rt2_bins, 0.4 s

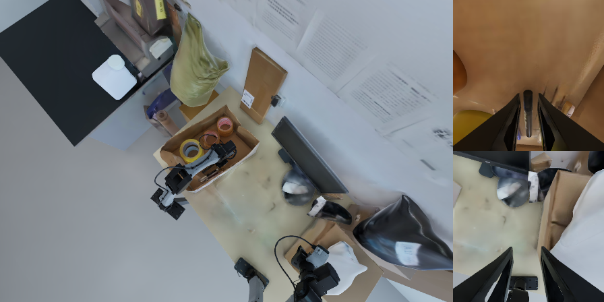R 275 -349 305, 47 2 -88, 3 -100 -1, 43. L 389 230 21, -5 6 -100, -25 -97 -4, 29. Camera 265 62 1235, 16 13 -98, 61 -79 0

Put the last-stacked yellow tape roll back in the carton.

0 128 128 128 128 128 128 140 127 127 170 129 116 142 177
